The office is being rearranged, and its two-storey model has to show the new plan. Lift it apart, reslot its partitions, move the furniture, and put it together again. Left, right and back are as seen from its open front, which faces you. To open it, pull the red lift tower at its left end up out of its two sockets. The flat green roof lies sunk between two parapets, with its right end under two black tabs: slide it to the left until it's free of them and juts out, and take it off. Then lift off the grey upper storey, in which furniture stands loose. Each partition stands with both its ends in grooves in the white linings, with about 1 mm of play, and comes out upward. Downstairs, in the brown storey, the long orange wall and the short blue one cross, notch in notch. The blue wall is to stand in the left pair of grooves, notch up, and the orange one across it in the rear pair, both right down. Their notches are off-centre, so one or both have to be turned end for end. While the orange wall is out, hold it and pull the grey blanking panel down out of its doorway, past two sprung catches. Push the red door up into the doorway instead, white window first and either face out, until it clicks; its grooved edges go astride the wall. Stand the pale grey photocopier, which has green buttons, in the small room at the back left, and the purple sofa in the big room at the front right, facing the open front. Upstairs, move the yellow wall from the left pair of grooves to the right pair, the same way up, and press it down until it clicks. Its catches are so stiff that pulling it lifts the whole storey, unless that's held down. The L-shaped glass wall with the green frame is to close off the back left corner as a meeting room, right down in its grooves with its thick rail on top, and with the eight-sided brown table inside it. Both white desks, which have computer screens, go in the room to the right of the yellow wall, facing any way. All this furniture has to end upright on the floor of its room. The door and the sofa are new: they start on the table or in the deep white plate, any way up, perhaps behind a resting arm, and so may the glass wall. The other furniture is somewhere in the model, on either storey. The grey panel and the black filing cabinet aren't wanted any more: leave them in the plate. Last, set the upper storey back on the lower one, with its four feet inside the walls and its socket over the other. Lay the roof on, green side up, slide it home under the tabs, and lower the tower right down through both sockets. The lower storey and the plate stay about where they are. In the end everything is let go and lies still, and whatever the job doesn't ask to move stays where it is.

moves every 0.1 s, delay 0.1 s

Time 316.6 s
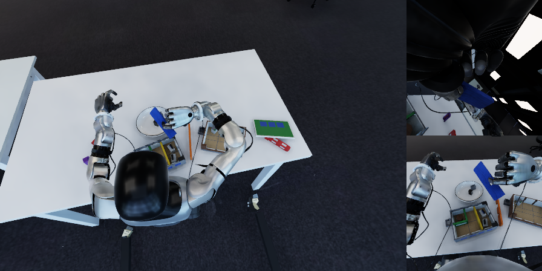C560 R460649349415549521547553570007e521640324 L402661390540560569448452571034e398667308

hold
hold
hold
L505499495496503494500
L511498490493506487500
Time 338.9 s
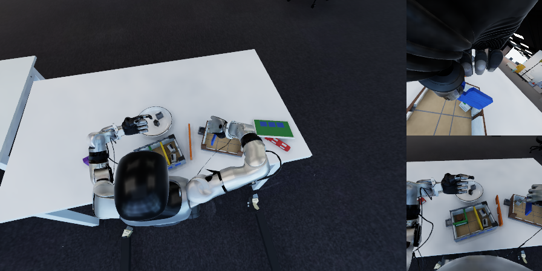C560 R511682359516591538595496468008e535631302 L441652356585449489543556570029e400672305

R500501504504493501497
R501502503504492500497
R501502504504492500497
R501502503504492501497
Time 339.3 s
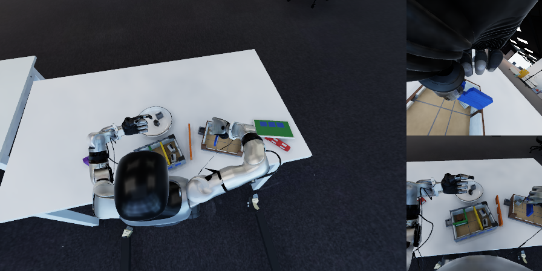C560 R513684360514590542597497475008e535632303 L441652356585449489543556570029e400672305

R499500503504494501497e501505502
R497498503503496501497
R493493505503497502497
R492492505503497502497
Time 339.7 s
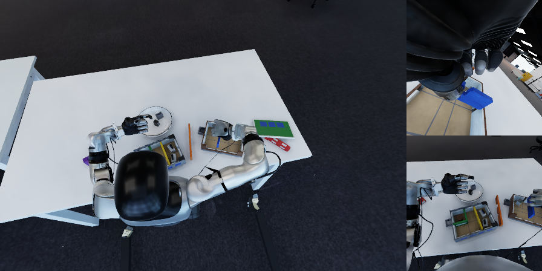C560 R515686360513589543598496478008e535633304 L441652356585449489543556570029e400672305

R493495502502498502497
R493496502502498502497
R494497501
R496498501
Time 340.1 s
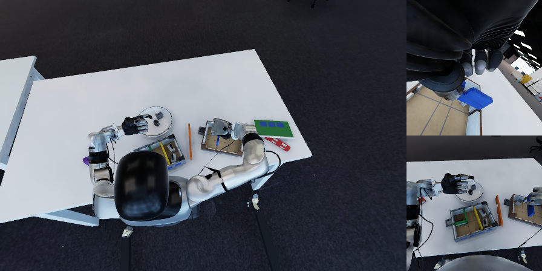C560 R514684360512588545598497480008e535633304 L441652356585449489543556570029e400672305

R497499500
hold
hold
hold
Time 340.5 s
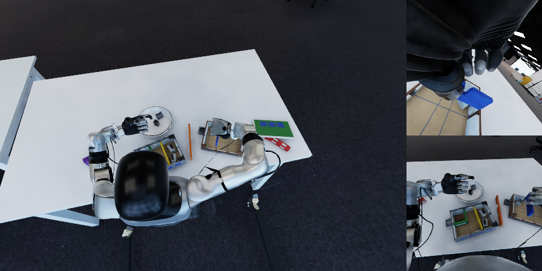C560 R513684360511588546598498481008e535633304 L441652356585449489543556570029e400672305

hold
R501502502
R502504504500499499497
R502503504
R503501503
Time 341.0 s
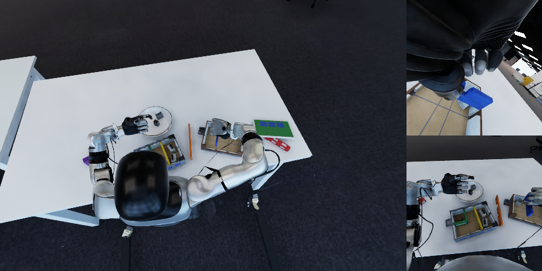C560 R513685361510588546598498482008e534633305 L441652356585449489543556570029e400672305

R503500501
R502500500
R502500500
hold
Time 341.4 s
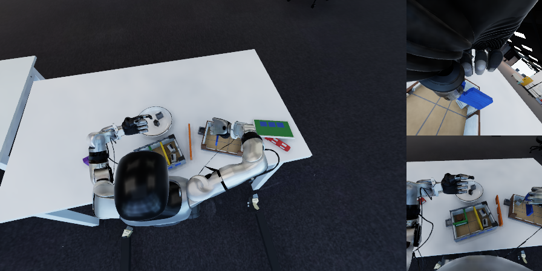C560 R513685361511588546598498482008e534633306 L441652356585449489543556570029e400672305

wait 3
R501500500
hold
R501503500
R500505500
R500507500
R500507501
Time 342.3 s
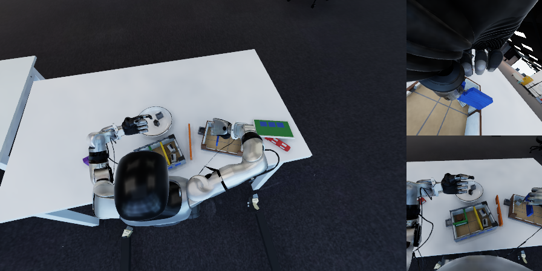C560 R514686361511588546598497481008e534633306 L441652356585449489543556570029e400672305

R500507501
R499507500
R500507500
R499509500
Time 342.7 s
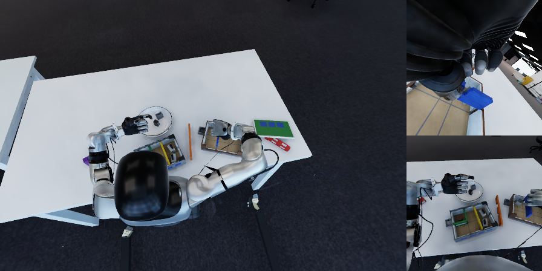C560 R514688361511588546598497481008e534634307 L441652356585449489543556570029e400672305

R499507500
R499507500
R499507500
R500507500
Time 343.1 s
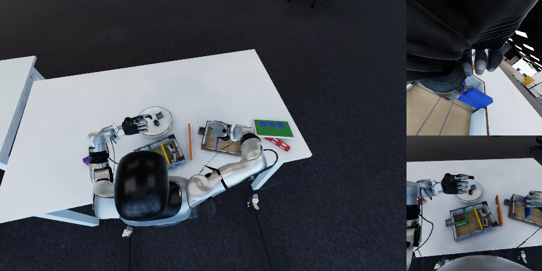C560 R514691361512588546598496482008e534635307 L441652356585449489543556570029e400672305

R499506501
R499507501
R500506500
R500506500
